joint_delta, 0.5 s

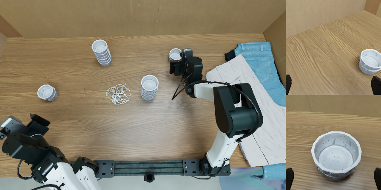R joints 8 119 56 36 -2 -1, 523 -177 80, 87 15 -46, 17 -99 0, 90. L joints 53 38 20 -5 0 0, 173 480 196, 56 73 -39, 80 -61 0, 91. Camera 75 32 801, 33 -2 -94, -2 -100 1

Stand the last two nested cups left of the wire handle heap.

R496504504509505505501 L500500500500500500501
